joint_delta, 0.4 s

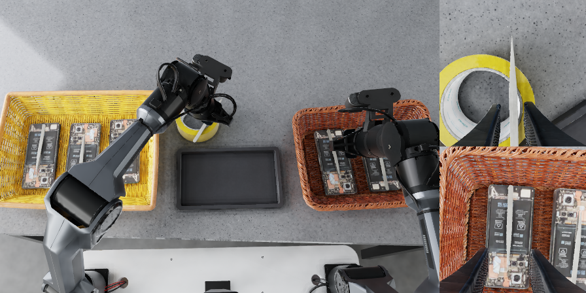R joints 3 73 -64 -2 68 -3, 273 -288 149, 35 1 -94, 8 -100 1, 34. L joints -36 118 -105 -2 68 -4, 376 15 84, 22 -14 -96, -54 -84 0, 20. Camera -1 4 861, 35 -2 -94, -2 -100 1

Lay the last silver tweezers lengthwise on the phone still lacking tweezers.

R500500500500500500501 L497522504501504493501
